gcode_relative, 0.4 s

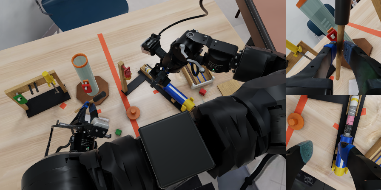R 278 -118 132, 20 23 -95, 51 -85 -10, 38. L 274 111 128, 91 -41 -4, -34 -70 -63, 9. Camera -46 67 798, 39 -16 -91, -37 -93 0

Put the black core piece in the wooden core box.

T1 G91 G1 X20.8 Y-21.5 Z-35.3 A-2.1 B-0.6 C-5.9 S37.3
T2 G91 G1 X11.3 Y25.4 Z2.4 A-7.2 B1.4 C5.4 S0.0
